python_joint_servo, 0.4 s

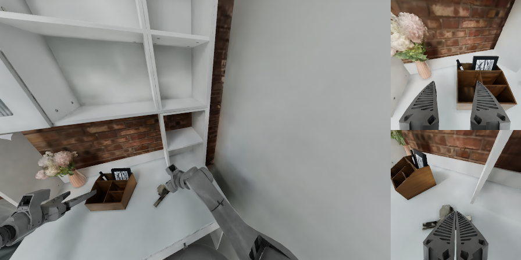R joints -41 3 -41 -105 -10 -71 17, 488 192 72, 44 50 -74, 75 -66 0, 0. L joints 94 26 -50 -106 -30 26 -33, 388 618 136, 84 5 -53, 6 -100 0, 119. Base. Camera 47 24 716, 87 -1 -49, 0 -100 1
right.servo_j([-0.718, 0.059, -0.723, -1.831, -0.172, -1.238, 0.288])
right.gripper.move(0.000)
left.servo_j([1.639, 0.454, -0.873, -1.846, -0.529, 0.462, -0.583])
left.gripper.move(0.119)
base.move(0.000, 0.000, 0.000)

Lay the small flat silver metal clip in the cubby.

right.servo_j([-0.718, 0.059, -0.723, -1.831, -0.170, -1.242, 0.288])
right.gripper.move(0.076)
